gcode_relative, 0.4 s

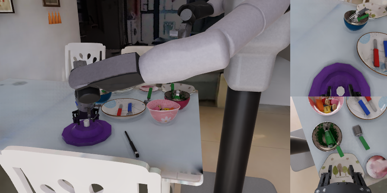R 274 -174 167, 13 35 -93, 94 -35 0, 44. L 575 251 55, 33 -58 -74, -87 -50 0, 46. Camera 218 936 431, 18 -92 -36, -98 -19 0

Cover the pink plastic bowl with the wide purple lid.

T1 G91 G1 X0.0 Y0.0 Z0.0 A0.0 B0.0 C0.0 S45.0
T2 G91 G1 X-0.2 Y0.0 Z-0.9 A0.0 B0.0 C0.0 S0.3
